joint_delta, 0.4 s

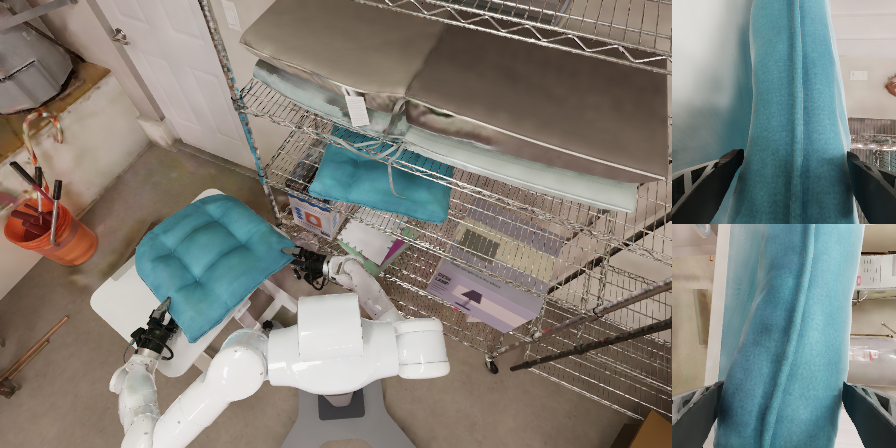R joints -83 -80 58 -86 -81 -38 5, 417 151 62, 36 92 -15, 7 13 99, 79. L joints 145 -42 -118 -70 -120 46 -53, 251 536 87, 95 -28 -9, 9 -1 100, 77. Camera -125 -20 1230, 49 -1 -87, -7 -100 -2

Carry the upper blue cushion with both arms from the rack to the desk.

R505500500505500493487508 L504505504502508503506466
